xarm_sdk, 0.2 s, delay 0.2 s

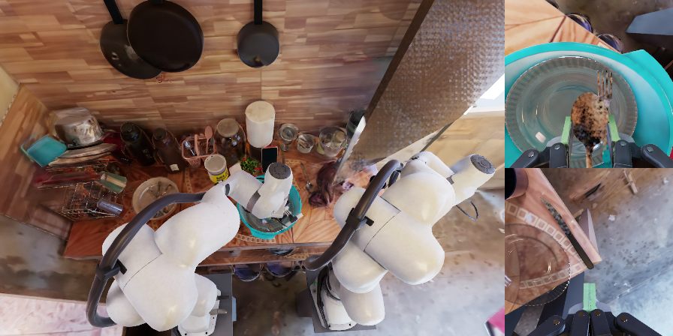R 253 -629 213, 0 0 -100, -52 -86 0, 0. L 275 -48 176, -4 2 -100, -58 81 4, 39. Camera -91 28 1210, 49 0 -87, -5 -100 -2
right.set_servo_cartesian([252.5, -629.5, 213.2, 179.9, -0.1, -31.0])
right.set_gripper_position(0)
left.set_servo_cartesian([275.4, -48.1, 175.9, 177.6, -1.1, -144.6])
left.set_gripper_position(361)

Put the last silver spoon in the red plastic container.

right.set_servo_cartesian([251.6, -628.9, 212.3, 179.8, 0.0, -31.0])
left.set_servo_cartesian([276.0, -43.6, 177.1, 179.8, -0.1, -145.3])
left.set_gripper_position(0)
